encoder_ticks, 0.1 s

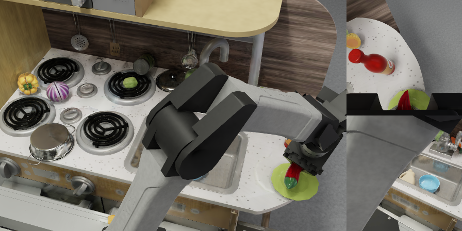R joints -45 118 85 -27 -23 -15, 367 -288 110, 59 -5 -80, -34 -92 -20, 20. Camera -256 -192 829, 68 20 -71, 28 -96 0
1537,3393,3016,1740,1790,1881,20

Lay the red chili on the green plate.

1531,3411,3016,1747,1786,1884,0
